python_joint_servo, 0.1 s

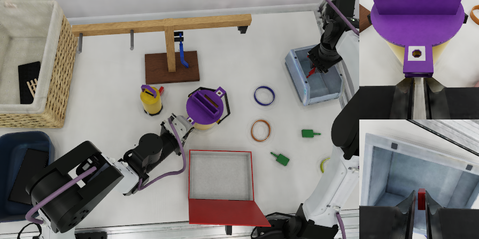R joints -14 130 110 -53 22 49, 467 -453 73, 18 -44 -88, -91 -42 2, 10. L joints -48 120 37 72 2 0, 311 -41 39, 64 -74 -22, -76 -66 1, 8. Camera 68 -4 811, 33 -1 -94, -7 -100 -1
right.servo_j([-0.242, 2.274, 1.927, -0.917, 0.384, 0.852])
right.gripper.move(0.010)
left.servo_j([-0.839, 2.102, 0.638, 1.250, 0.028, -0.001])
left.gripper.move(0.008)

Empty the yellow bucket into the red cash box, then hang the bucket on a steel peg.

right.servo_j([-0.241, 2.266, 1.892, -0.879, 0.388, 0.851])
right.gripper.move(0.026)
left.gripper.move(0.000)
